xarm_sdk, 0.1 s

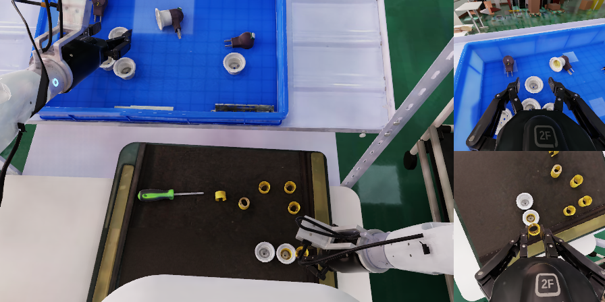R 418 -191 106, 13 38 -91, 94 -33 0, 23. L 811 260 370, 87 -14 -47, -18 -98 -2, 65. Camera 222 -29 1033, 43 3 -90, 7 -100 0
right.set_servo_cartesian([418.2, -190.6, 106.4, -179.9, -23.8, 70.4])
right.set_gripper_position(209)
left.set_servo_cartesian([810.7, 259.7, 370.1, -177.2, -61.8, -12.6])
left.set_gripper_position(587)

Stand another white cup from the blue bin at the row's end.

right.set_servo_cartesian([418.7, -165.4, 120.6, -180.0, -23.9, 70.5])
right.set_gripper_position(96)
left.set_servo_cartesian([818.7, 258.7, 352.4, -177.3, -61.7, -12.5])
left.set_gripper_position(590)
